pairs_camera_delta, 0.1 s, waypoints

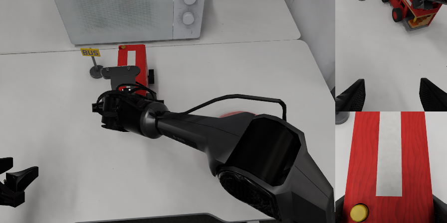R -92 -19 701, -3 -7 100, 100 -4 3, 75. L -292 112 540, 36 -20 91, 92 23 -32, 59. Camera 693, 0 -53 -85

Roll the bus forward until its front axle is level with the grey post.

R: position x=-2 y=-16 z=+8 rotation rx=-0.4 ry=-0.2 rz=-0.4 grip=-5 | L: position x=+0 y=+0 z=+0 rotation rx=-0.3 ry=+0.1 rz=-0.2 grip=+1
